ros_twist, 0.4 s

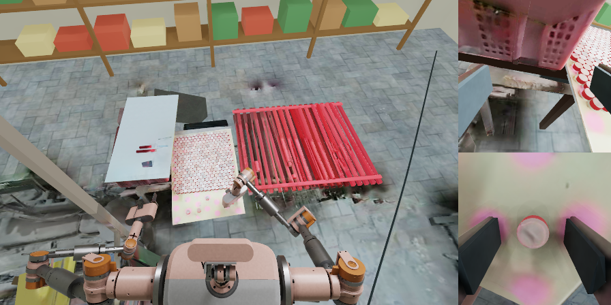R 462 -34 19, 10 9 -99, 64 -77 0, 48. L 454 418 99, 93 0 -37, 11 -95 27, 78. Camera -98 -21 1359, 56 0 -83, 0 -100 0

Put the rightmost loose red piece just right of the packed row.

right_twist: {linear: {x: 0.000, y: -0.001, z: -0.001}, angular: {x: 0.00, y: 0.00, z: 0.00}}
right_gripper: {position: 0.012}
left_twist: {linear: {x: 0.000, y: 0.000, z: 0.000}, angular: {x: 0.00, y: 0.00, z: 0.00}}
left_gripper: {position: 0.078}
